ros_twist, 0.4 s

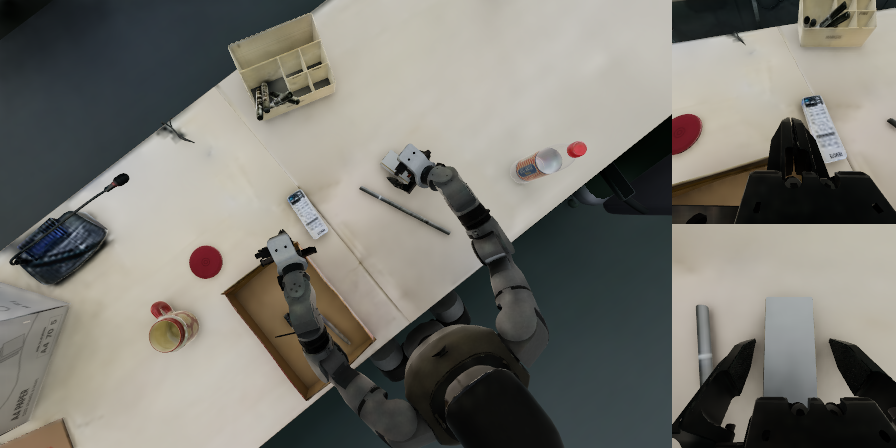R 399 -231 14, 62 15 -77, 24 -97 0, 81. L 440 113 113, 77 -21 -60, -27 -96 -1, 0. Camera 345 27 901, 4 -3 -100, -62 -79 0

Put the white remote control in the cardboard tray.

right_twist: {linear: {x: 0.000, y: 0.001, z: 0.001}, angular: {x: 0.00, y: 0.00, z: 0.00}}
right_gripper: {position: 0.082}
left_twist: {linear: {x: -0.001, y: -0.075, z: -0.044}, angular: {x: 0.07, y: 0.08, z: 0.26}}
left_gripper: {position: 0.052}
